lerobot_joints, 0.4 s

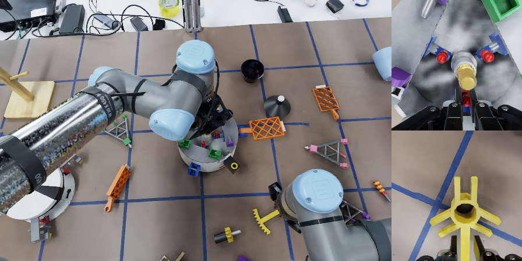R joints 96 -104 150 -138 -93 70, 259 -222 44, 2 -4 -100, -90 -43 0, 23. L joints -115 -115 -94 -60 90 119, 511 -5 107, 1 0 -100, -60 80 0, 12. Camera 171 -8 803, 42 2 -91, -4 -100 -4
{"right_j1.pos": 96.2, "right_j2.pos": -104.0, "right_j3.pos": 149.7, "right_j4.pos": -137.6, "right_j5.pos": -93.4, "right_j6.pos": 70.3, "right_grip.pos": 26, "left_j1.pos": -115.0, "left_j2.pos": -114.6, "left_j3.pos": -94.5, "left_j4.pos": -60.3, "left_j5.pos": 89.7, "left_j6.pos": 119.3, "left_grip.pos": 14}

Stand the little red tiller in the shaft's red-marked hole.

{"right_j1.pos": 96.2, "right_j2.pos": -104.0, "right_j3.pos": 149.7, "right_j4.pos": -137.6, "right_j5.pos": -93.4, "right_j6.pos": 70.3, "right_grip.pos": 26, "left_j1.pos": -115.1, "left_j2.pos": -115.4, "left_j3.pos": -95.3, "left_j4.pos": -58.7, "left_j5.pos": 89.7, "left_j6.pos": 119.3, "left_grip.pos": 0}
